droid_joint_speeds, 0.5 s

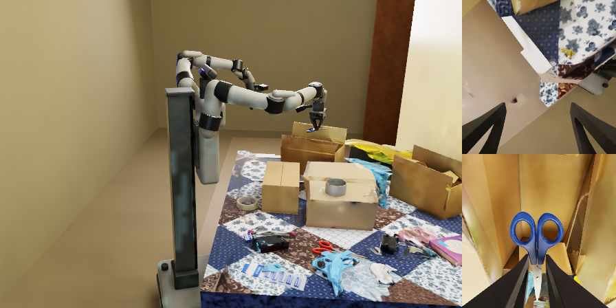R joints -76 24 -52 -72 -12 -17 -95, 580 -50 246, 1 1 -100, 61 80 1, 18. L joints -127 79 -112 -103 49 33 -63, 369 303 282, 18 -30 -94, -86 -51 -1, 70. Torso joints 558. Base. Camera -348 -1997 878, 23 91 -34, 97 -24 0

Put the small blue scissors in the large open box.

[0.16, -0.12, -0.32, 0.26, -0.18, -0.06, 0.46, 1.00, 0.00, 0.00, 0.00, 0.00, 0.00, 0.00, 0.00, 0.22, 0.000, 0.000, 0.000, 0.000]
